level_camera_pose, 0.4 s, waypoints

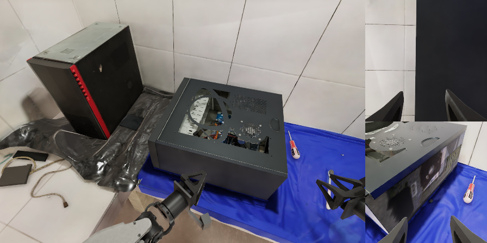R 435 515 239, -29 34 89, 95 0 31, 49. L 63 538 256, 72 7 69, -2 100 -7, 47. Base. Head 14 46. Camera 724, 0 73 68, 100 0 0
R609629310471534589595500531049 L516635314572507569498600493047 B500500500 E500500

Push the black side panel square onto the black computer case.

R609629308472535590595500530050 L516635314572507569498600493048
